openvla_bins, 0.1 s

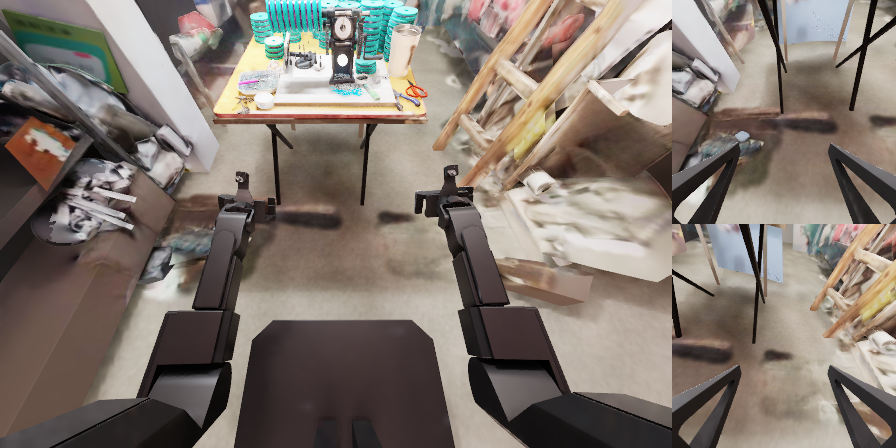R 297 -93 634, 9 -49 87, 99 -8 -14, 99. L -249 -71 645, -10 -43 90, 99 5 13, 99. Base. Camera 401, 0 -50 -86

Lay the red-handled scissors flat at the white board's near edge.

128 128 128 128 128 128 253 128 128 128 128 128 128 253 132 129 128
